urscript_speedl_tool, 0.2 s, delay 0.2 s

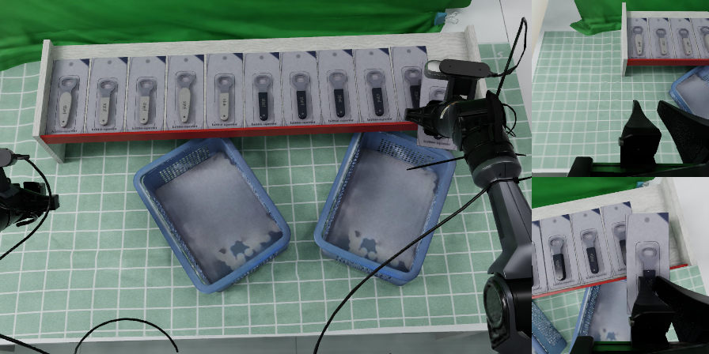R 305 859 429, 9 90 44, 99 -3 -14, 20. L -381 827 287, 0 83 55, 100 -1 2, 34. Camera 1024, 0 94 35, 100 0 0

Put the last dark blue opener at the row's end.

speedl(in_tool([0.051, 0.036, 0.046, 0.07, -0.07, -0.15]), a=5) # right
rq_move(219) # right
speedl(in_tool([0.000, 0.000, 0.000, 0.00, 0.00, 0.00]), a=5) # left
rq_move(168) # left
